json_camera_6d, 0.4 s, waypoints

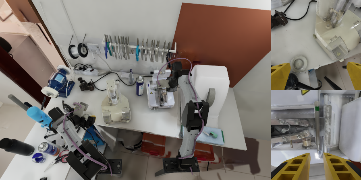R 221 -15 1018, -19 29 94, -6 -96 28, 20. L -295 147 890, 34 -20 92, 90 34 -26, 94. Camera 1000, 0 -54 -84
{"right": {"position": [0.221, -0.015, 1.018], "rotation": [-0.980, 0.001, -0.198, -0.058, -0.958, 0.281], "gripper": 0.020}, "left": {"position": [-0.295, 0.147, 0.890], "rotation": [0.261, -0.920, -0.293, 0.904, 0.339, -0.260], "gripper": 0.094}}

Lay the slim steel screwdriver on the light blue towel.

{"right": {"position": [0.210, -0.004, 1.061], "rotation": [-0.978, 0.010, -0.209, -0.068, -0.960, 0.273], "gripper": 0.020}, "left": {"position": [-0.295, 0.147, 0.890], "rotation": [0.261, -0.920, -0.294, 0.904, 0.339, -0.261], "gripper": 0.094}}
